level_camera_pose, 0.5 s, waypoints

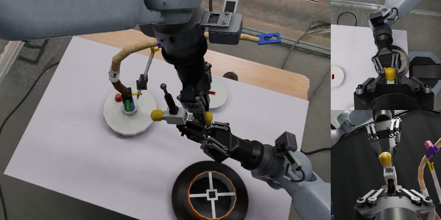R 34 679 253, -88 -41 24, 13 29 95, 15. L 77 629 251, 25 93 -27, -29 -20 -94, 22. Camera 983, 0 92 39, 100 0 0
R508670313412459524513529595015 L519657313525593473471480406022

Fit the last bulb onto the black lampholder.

R508670313412459524513529595000 L518658313525593472471480406000
